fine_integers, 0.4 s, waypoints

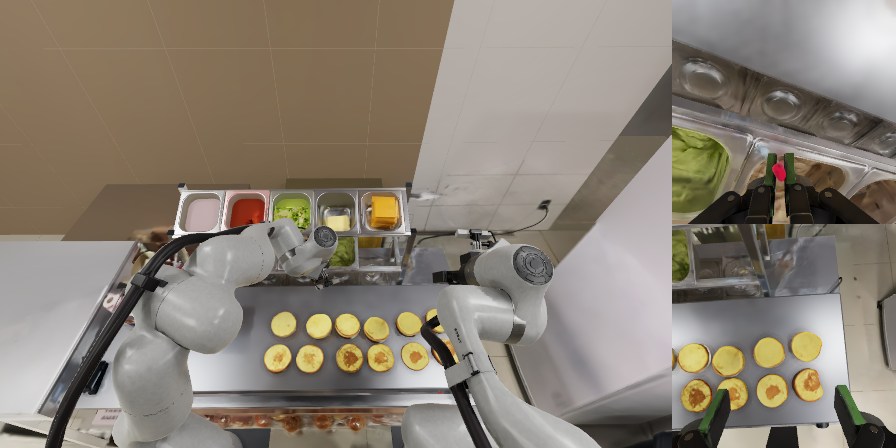R 346 -368 397, 49 1 -87, -2 -100 -2, 90. L 576 48 148, 36 17 -92, -45 89 -1, 11. Camera -124 -35 1116, 69 -1 -72, -1 -100 0
34617,-36806,39674,-30217,394,-7882,9026,57641,4836,14835,-6330,26641,1223,1136

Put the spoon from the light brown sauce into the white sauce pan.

34617,-36805,39675,-30218,394,-7882,9021,52703,2384,21443,-6376,26670,1268,6
